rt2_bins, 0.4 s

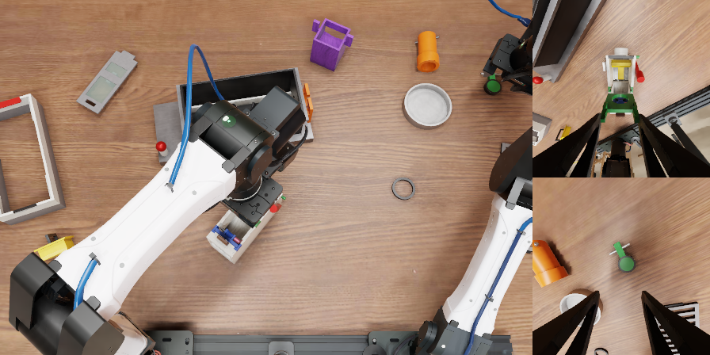R 498 -426 76, 14 0 -99, -48 -88 -7, 55. L 226 64 174, -1 0 -100, -62 -79 1, 48. Camera 28 35 895, 31 -1 -95, 0 -100 1

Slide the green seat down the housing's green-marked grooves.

0 135 122 129 119 119 132 105 128 128 128 128 128 128 247
